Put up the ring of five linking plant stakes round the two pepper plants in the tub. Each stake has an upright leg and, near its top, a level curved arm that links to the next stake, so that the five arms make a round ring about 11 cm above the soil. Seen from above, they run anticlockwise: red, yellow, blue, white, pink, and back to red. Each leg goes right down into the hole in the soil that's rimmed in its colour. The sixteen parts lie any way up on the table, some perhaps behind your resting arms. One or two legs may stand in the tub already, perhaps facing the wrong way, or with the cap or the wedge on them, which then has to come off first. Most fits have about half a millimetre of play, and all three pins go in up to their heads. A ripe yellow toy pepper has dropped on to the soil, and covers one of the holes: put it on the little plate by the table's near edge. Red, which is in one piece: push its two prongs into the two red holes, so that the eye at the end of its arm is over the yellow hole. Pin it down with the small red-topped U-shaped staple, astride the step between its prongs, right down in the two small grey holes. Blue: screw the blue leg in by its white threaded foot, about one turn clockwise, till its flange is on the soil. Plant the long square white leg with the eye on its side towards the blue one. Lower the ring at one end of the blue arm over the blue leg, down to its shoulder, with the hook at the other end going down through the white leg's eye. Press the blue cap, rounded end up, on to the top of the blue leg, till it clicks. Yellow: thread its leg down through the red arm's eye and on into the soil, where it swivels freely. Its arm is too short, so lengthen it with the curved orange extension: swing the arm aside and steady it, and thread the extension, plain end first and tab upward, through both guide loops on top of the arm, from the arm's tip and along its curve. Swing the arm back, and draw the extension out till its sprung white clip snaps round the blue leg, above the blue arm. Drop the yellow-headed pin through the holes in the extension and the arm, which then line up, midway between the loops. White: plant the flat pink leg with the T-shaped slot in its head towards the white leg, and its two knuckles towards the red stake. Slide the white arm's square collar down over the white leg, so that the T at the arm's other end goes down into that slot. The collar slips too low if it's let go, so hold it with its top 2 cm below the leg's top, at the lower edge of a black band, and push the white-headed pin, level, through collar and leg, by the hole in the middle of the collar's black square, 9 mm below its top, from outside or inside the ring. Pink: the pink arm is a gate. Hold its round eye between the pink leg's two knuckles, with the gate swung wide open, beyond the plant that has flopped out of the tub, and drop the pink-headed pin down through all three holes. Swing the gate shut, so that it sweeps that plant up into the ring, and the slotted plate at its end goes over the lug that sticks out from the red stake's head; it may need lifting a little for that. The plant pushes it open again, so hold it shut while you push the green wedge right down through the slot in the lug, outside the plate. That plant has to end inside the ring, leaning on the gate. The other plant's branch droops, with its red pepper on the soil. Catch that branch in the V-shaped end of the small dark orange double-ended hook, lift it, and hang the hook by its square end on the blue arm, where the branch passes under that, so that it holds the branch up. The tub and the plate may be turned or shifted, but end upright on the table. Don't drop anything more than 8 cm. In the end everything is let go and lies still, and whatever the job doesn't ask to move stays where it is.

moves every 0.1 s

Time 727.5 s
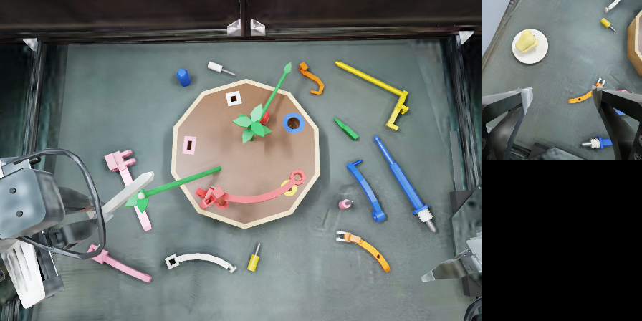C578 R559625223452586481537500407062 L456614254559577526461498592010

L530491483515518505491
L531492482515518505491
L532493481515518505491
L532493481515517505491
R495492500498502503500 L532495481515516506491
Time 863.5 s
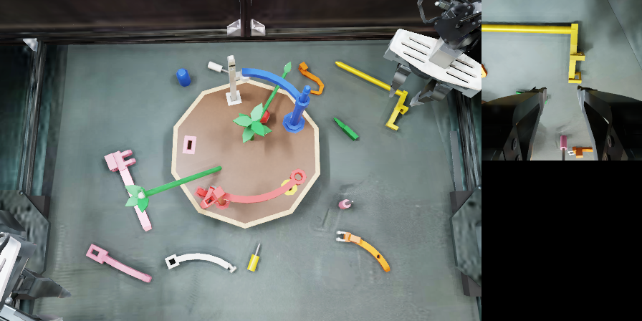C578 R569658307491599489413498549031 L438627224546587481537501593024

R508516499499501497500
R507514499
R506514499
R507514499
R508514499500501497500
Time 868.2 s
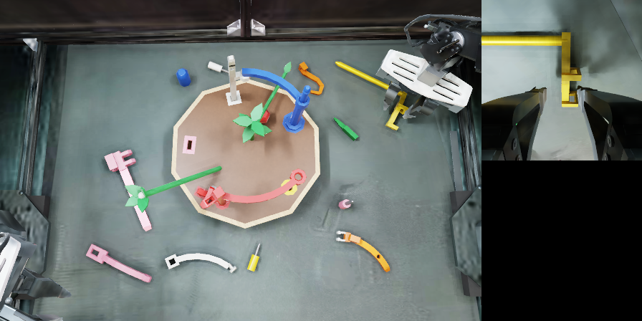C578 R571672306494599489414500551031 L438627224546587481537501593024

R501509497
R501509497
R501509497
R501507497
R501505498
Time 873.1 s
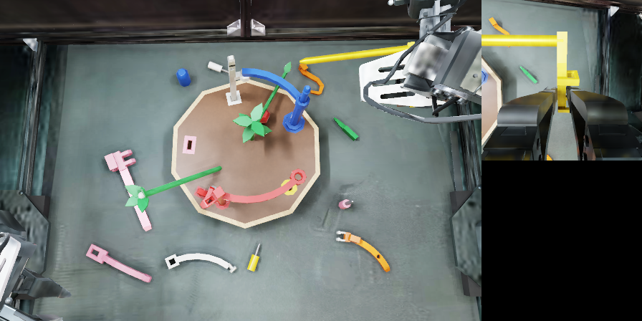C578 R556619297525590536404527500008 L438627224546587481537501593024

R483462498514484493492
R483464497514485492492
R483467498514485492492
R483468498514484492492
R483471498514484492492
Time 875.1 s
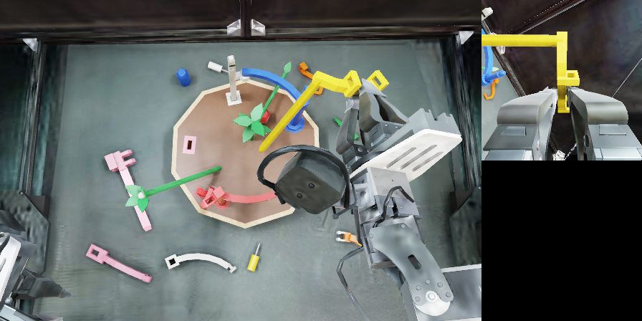C578 R529595287489527596463588471008 L438627224546587481537501593024

R486494494513483493492
R486494494513484493492
R487494493513484493492
R488494493513483493492
R489495492513483493492
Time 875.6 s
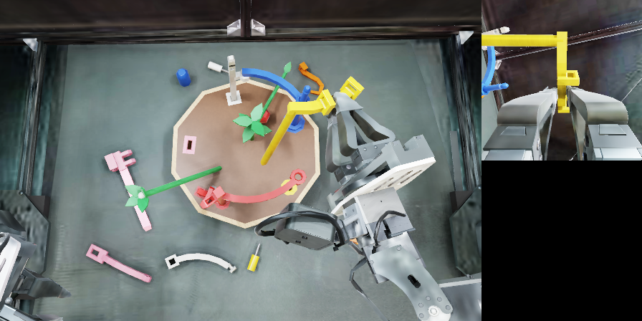C578 R523596284468513594483597481008 L438627224546587481537501593024

R489495493513483493492
R491495492513484492492
R493494493512484493492
R496493495508490496492
R501493495505494499492
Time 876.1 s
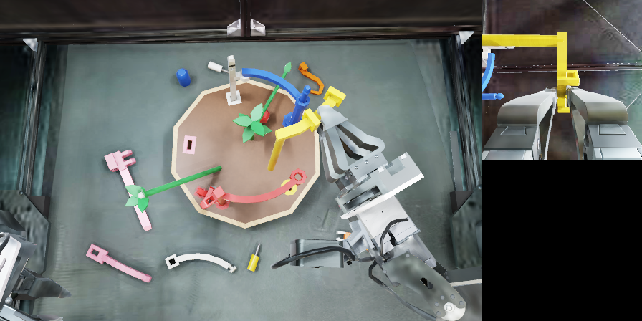C578 R519597281450504586498600494008 L438627224546587481537501593024

R505494495504496500492
R507494495504496501492
R507495494503496500492
R506495495502497501492
R504494497
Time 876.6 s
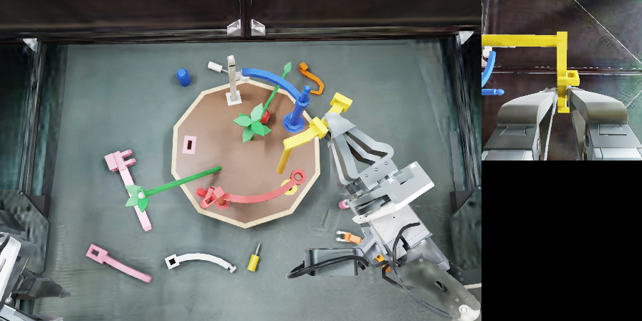C578 R521598279446502584501600498008 L438627224546587481537501593024

R502494498
R501493499
R501493500
R501493499
R501493499
R501493500
R501493500
R505493498
R509493498
R512492497
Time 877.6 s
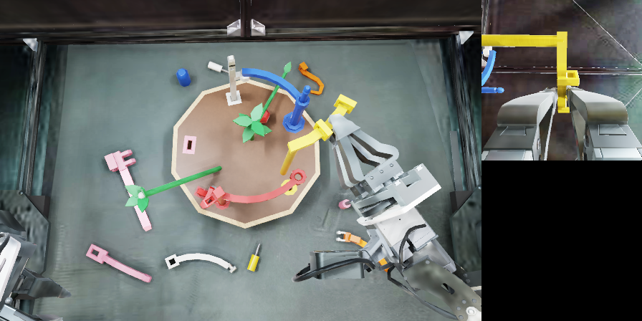C578 R522597278445502583501600498008 L438627224546587481537501593024

R513493497501500502492
R513495498
R511494498
R510495499
R509494498
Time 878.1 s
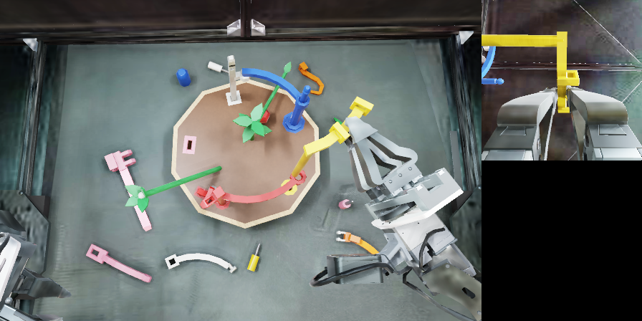C578 R526597277445501583501600499008 L438627224546587481537501593024

R510495498501500502492
R509495498
R506495499
R503495500
R502495500
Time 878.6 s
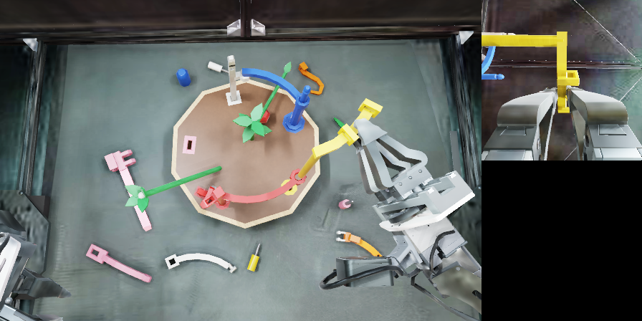C578 R528597277444501583501600500008 L438627224546587481537501593024

R502496501
R502496501
R502496500
R502496501
R502495500
R502498501
R502500500500501502492
R501501500
R501502500
R500503500
R500503500
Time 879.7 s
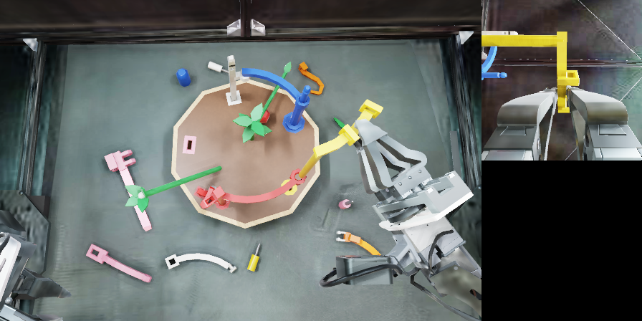C578 R529598277445501584500600499008 L438627224546587481537501593024

R500502500
R500502500
R500503500
R500503500
R500504500
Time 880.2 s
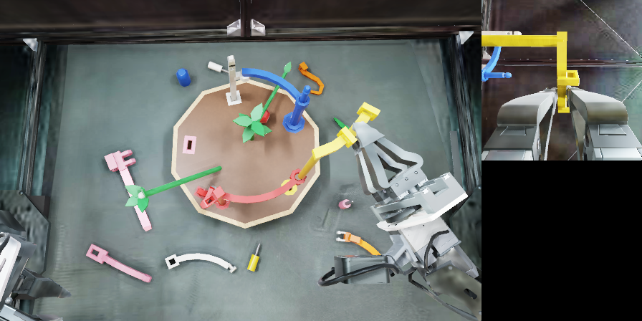C578 R529600277445501584500600499008 L438627224546587481537501593024

R500505500
R500506500
R500507500
R501506500
R500507500
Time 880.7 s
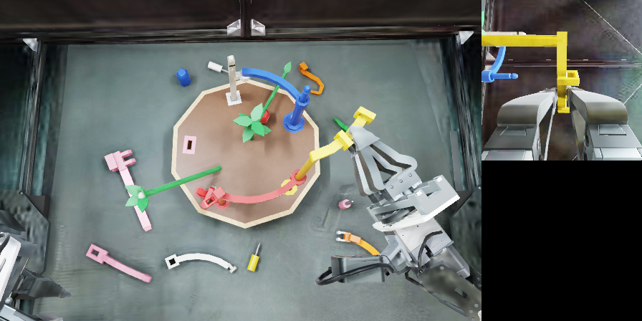C578 R529603277445501584500600499008 L438627224546587481537501593024

R500506500
R501505500
R500505500
R500506500
R500504500
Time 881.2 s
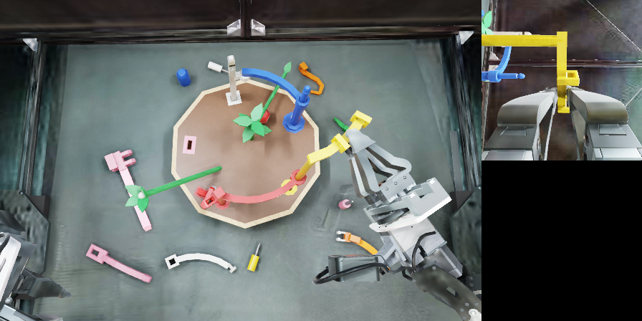C578 R529606277445501584500600499008 L438627224546587481537501593024

R500504500
R500506500
R501505500
R501504500
R500505500
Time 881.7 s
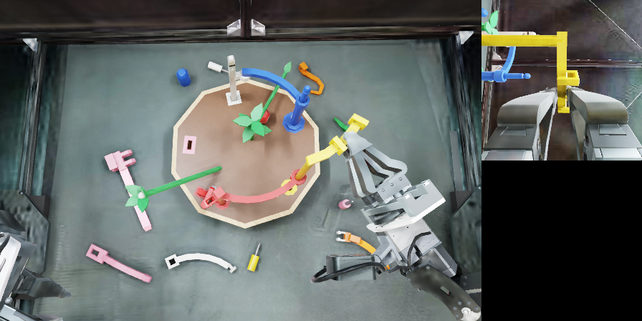C578 R529609277445501584500600499008 L438627224546587481537501593024

R500504500
R500504500
R500506500
R500505500
R500505500
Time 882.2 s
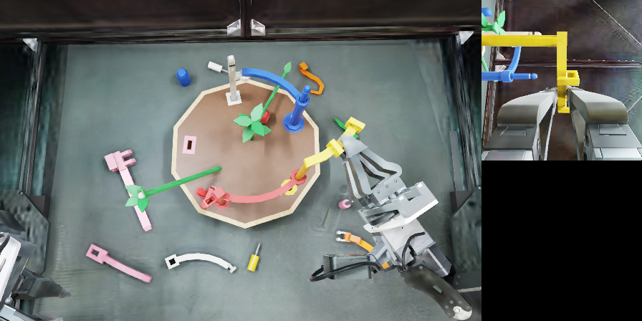C578 R528612277445501584500600499008 L438627224546587481537501593024

R500505500
R501505500
R501505500
R500505500
R500504500
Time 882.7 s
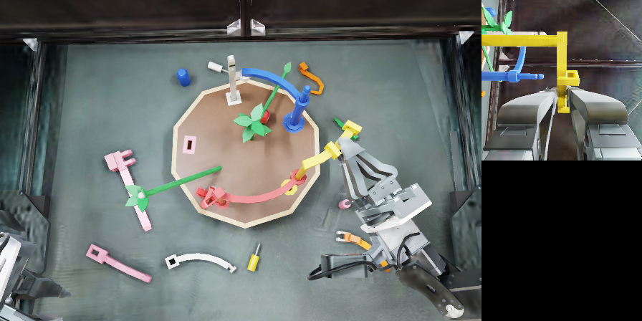C578 R528615277445501584500600499008 L438627224546587481537501593024

R501505500
R501506500
R500505500
R500505500
R500505500
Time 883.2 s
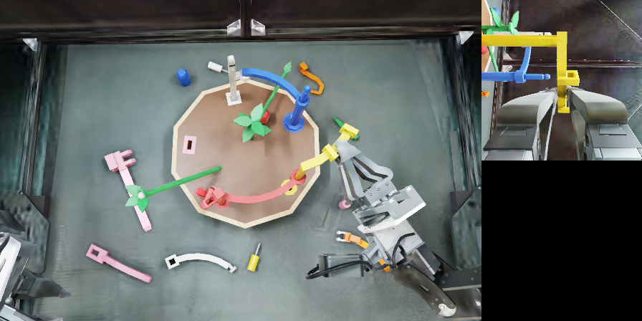C578 R528618277445501584500600499008 L438627224546587481537501593024

R501504500
R501504500
R501506500
R500505500
R501505500
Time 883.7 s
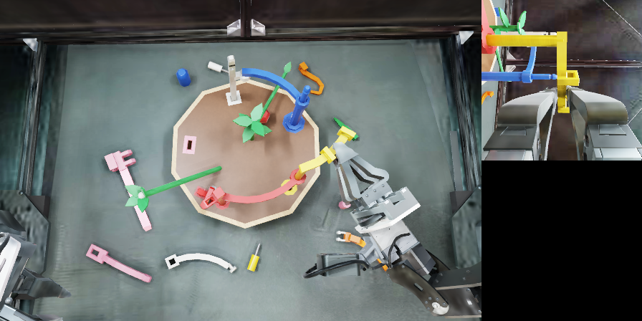C578 R528622277445501584501600499008 L438627224546587481537501593024

R501505500
R500504500
hold
hold
R501498500
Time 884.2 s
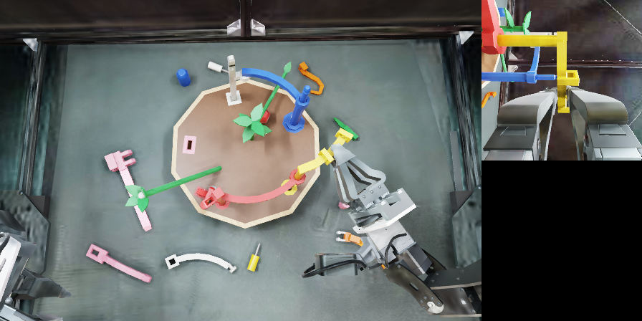C578 R528623277446501584500600499008 L438627224546587481537501593024

R501498500
R501499500
hold
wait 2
R500500500
R501503500501500499492
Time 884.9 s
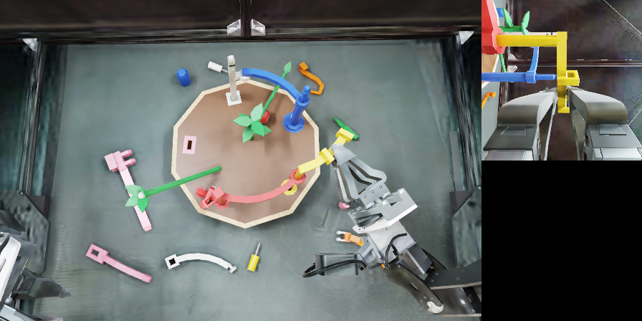C578 R528624277446500584500600499008 L438627224546587481537501593024

R500505499
R500505499
R500505500
R500504500
R500504500
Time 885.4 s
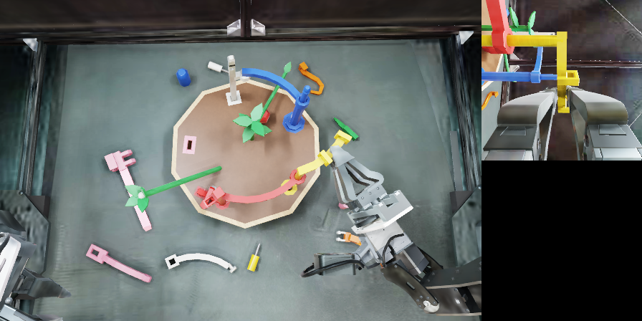C578 R528626277445501584501600500008 L438627224546587481537501593024

R500503500
R500503500
R501504500
R501504500
R501505500
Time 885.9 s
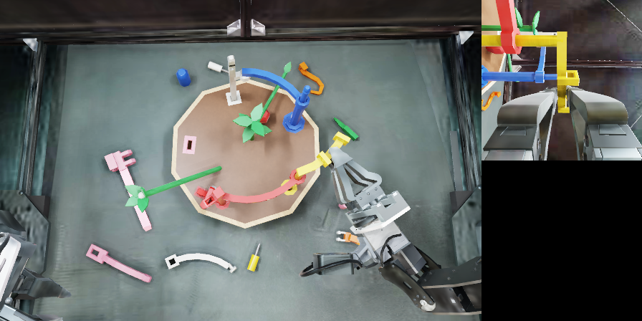C578 R528628277445501584500600500008 L438627224546587481537501593024

R500506500
R501508500
R501506501
R501506501
R501507501
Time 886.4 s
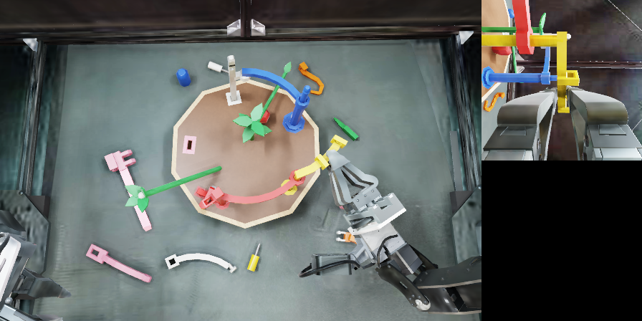C578 R528631276445500584500600500008 L438627224546587481537501593024

R501506500
R502506501
R502507501
R502505501
R502506501
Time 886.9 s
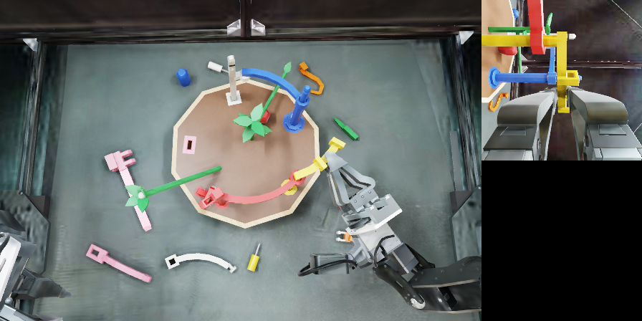C578 R528633276445500584500600500008 L438627224546587481537501593024

R501507501
R502506501
R502506502
R502507501
R502505501
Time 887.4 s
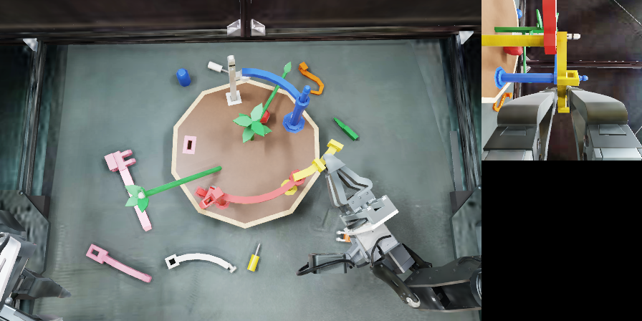C578 R528636277445500584500600500008 L438627224546587481537501593024

R501506501
R501509501
R500500500500500500492
R500500500500500500492
hold
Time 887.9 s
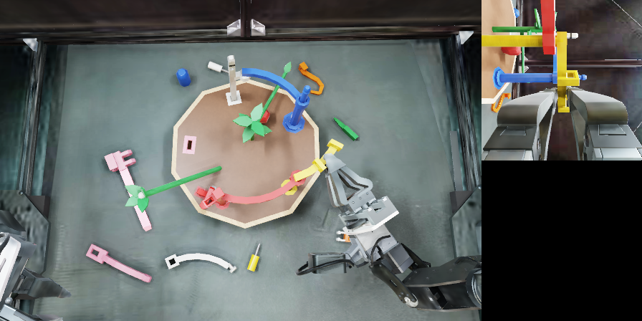C578 R528636277445498584498600501008 L438627224546587481537501593024

hold
R500501500499500499522
R500501500499500500522
R500500501500500500516
hold
hold
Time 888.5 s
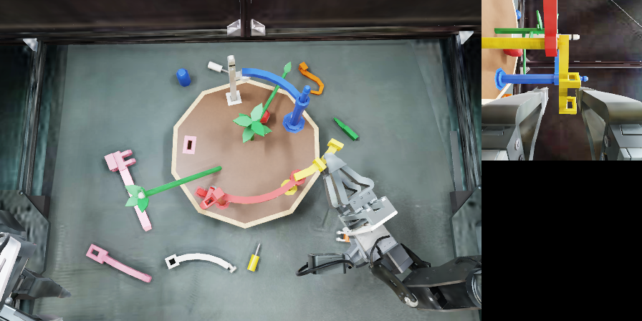C578 R528636276445499583499600501028 L438627224546587481537501593024

hold
R502499501
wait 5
R505500493
R510500486
R512500479
R512499476
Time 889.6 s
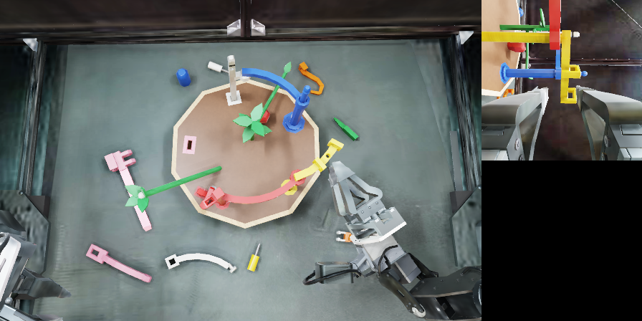C578 R531637272446499584500600501028 L438627224546587481537501593024

R511488482498500501500
R509477488496501501500
R508481492490504501500
R507490492483505502500
R504498489479505502500
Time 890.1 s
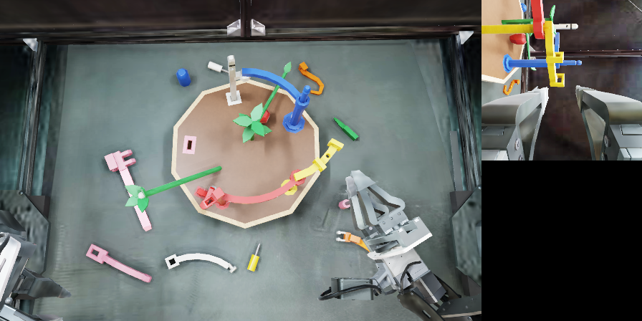C578 R536632268450510586500599489028 L438627224546587481537501593024

R503500486477505503500
R503503486477506503500
R502504486477506503500
R502506485477506503500
R502507484477505503500
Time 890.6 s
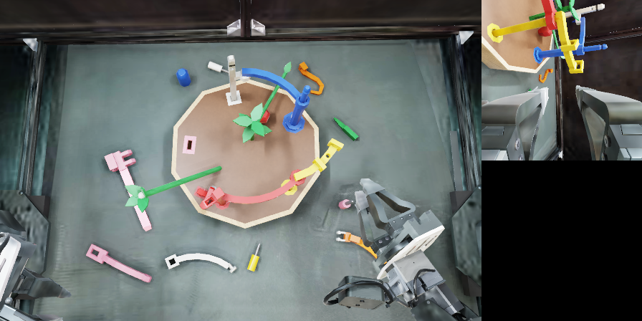C578 R540635264459537583496591458028 L438627224546587481537501593024

R502507483477505503500
R502508483477505503500
R502509483477505503500
R502510484477506503500
R502511484477506503500
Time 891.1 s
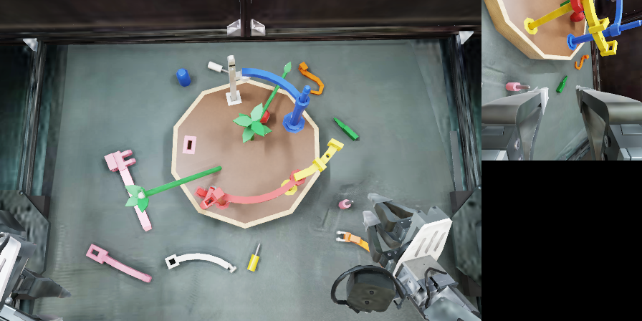C578 R544641258465562571490572432028 L438627224546587481537501593024

R502511483477506503500
R501511483477506503500
R500510483477506503500
R498509484477506504500
R498510485477506504500
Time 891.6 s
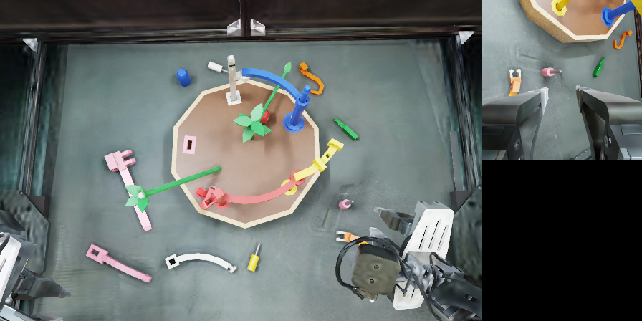C578 R548648252472582550481547414028 L438627224546587481537501593024

R498511485477506504500
R500512486477506503500
R501514487478505503500
R501515488478506503500
R500516488478506503500
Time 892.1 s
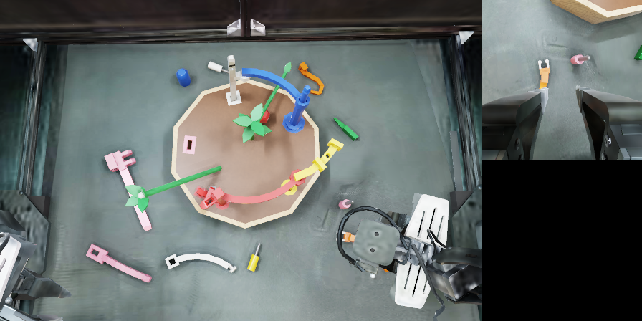C578 R550654247474593524471516406028 L438627224546587481537501593024

R499517489478506503500
R496510492485504503500
R495509495492502503500
R494510495497500502500
R494512496
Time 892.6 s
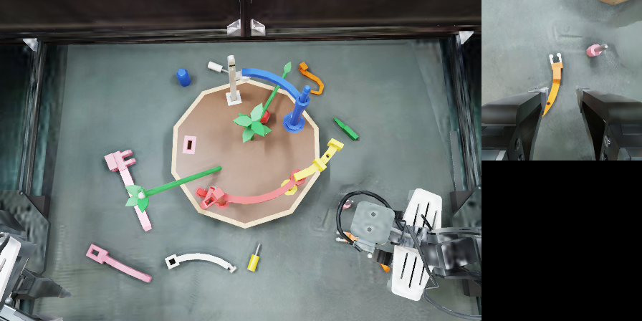C578 R551659245474596510466501406028 L438627224546587481537501593024

R495511497498499501500
R494509497
R494508497
R495509498
R494508498499500502500
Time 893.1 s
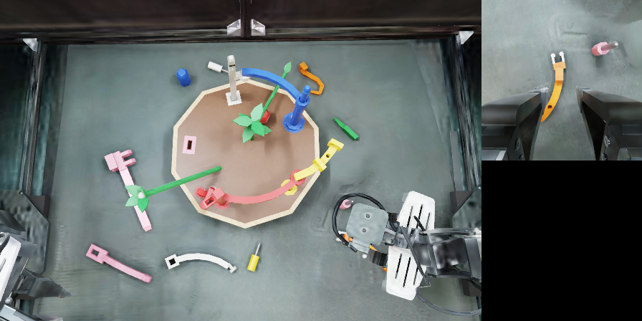C578 R551663244474596509466499406028 L438627224546587481537501593024

R494505498
R495503498
R495501499
R496500499
R495500499
R495500499
R495500499
R495500499
R495500499
R495500499
R495500499
R495500499
R495500499
R495500499
R495500499
R495500499
R495500499
R495500499
R495499499
R495500499
R495500499
R495500499
R495500499
R495499499
R495500499
R494503499
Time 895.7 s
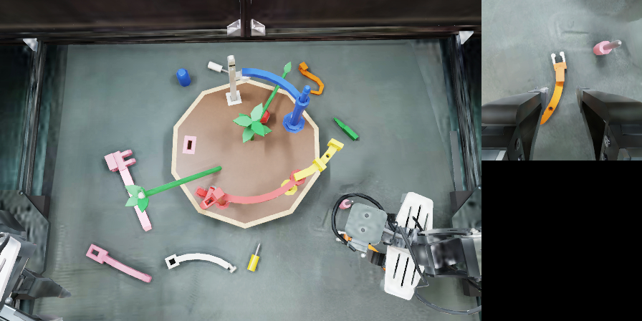C578 R550665244474596509465499406028 L438627224546587481537501593024

R493505499
R493506500
R493507500
R493508500
R493507500
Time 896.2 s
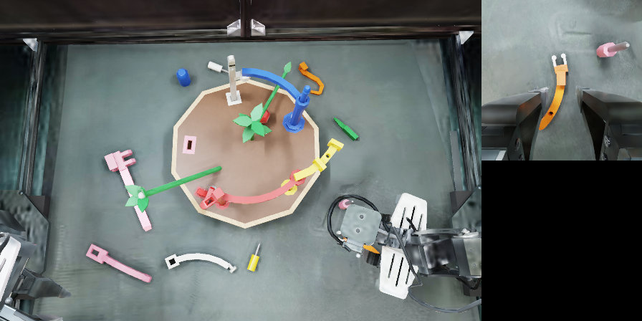C578 R550668244474596508466499406028 L438627224546587481537501593024

R493507501
R494508501
R494507501
R494506501
R494506501
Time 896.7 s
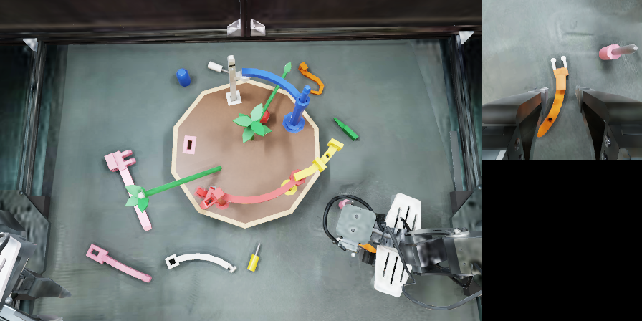C578 R549670244473596508466499406028 L438627224546587481537501593024

R493506500
R493506500
R494506500
R494505501
R495505501
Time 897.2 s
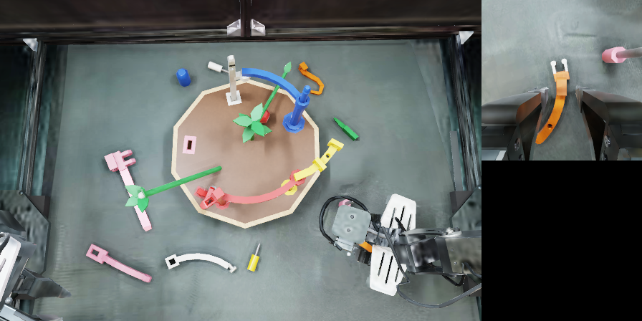C578 R548673245473596509466499406028 L438627224546587481537501593024

R495506501
R495504500
R495502500
R495500500
R496501500
R495500500
R495500500
R496500500
R495500499
R496500500
R495500500
R495500500
R495500500
R495500500
R496500500
R495500500
R496500500
R495500500
R495500500
R495499500
R495500500
R495500500
R495499500
R495499500
R495500500
R495500500
R495500500
R495500500
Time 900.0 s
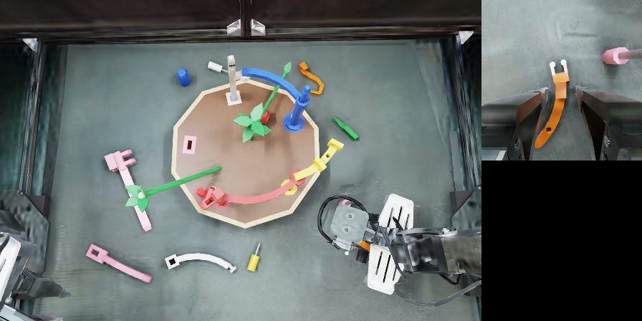C578 R548674245473596509465499406028 L438627224546587481537501593024

R496499500
R496499500
R497499500
R498500500
R498500500
R498500500
R498499500
R497499500
R498499500
R497499500
R498499500
R498499500
R498499500
R498499500
R498499500
R497499500
R497499499
R497499500
R497499500
R498499500
R497499500
R497499500
R497499500
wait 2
R498500499500499500471
